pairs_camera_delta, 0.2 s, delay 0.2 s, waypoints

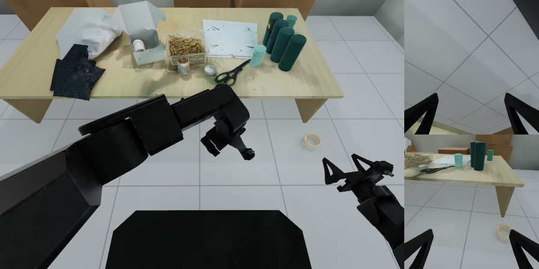R 445 81 577, -14 -72 68, 99 -12 8, 99. L 58 27 604, -11 41 91, -74 57 -35, 85. Base. Camera 612, 1 -50 -86

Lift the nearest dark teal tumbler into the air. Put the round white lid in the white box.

R: position x=+0 y=+0 z=+0 rotation rx=+0.5 ry=+0.0 rz=-0.2 | L: rotation rx=-0.4 ry=+0.0 rz=+0.3 grip=+1 | base forward=+21 left=+1 turn_left=+0.0
